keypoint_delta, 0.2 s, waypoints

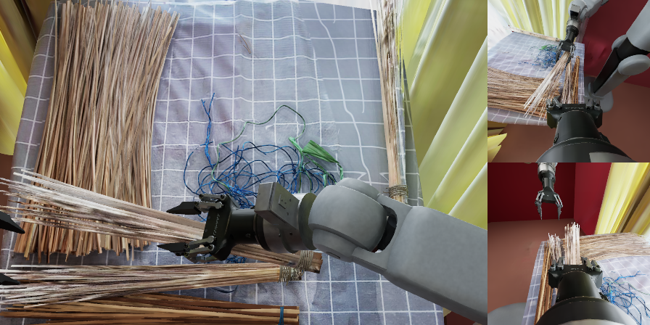R -115 884 324, -84 52 16, 20 1 98, 54. L -308 815 260, 58 81 -5, 11 -14 -98, 76. Camera 995, 0 90 44, 100 0 0

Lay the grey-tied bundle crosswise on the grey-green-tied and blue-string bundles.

R483507457507499513482498434 L500500500501499496499500504
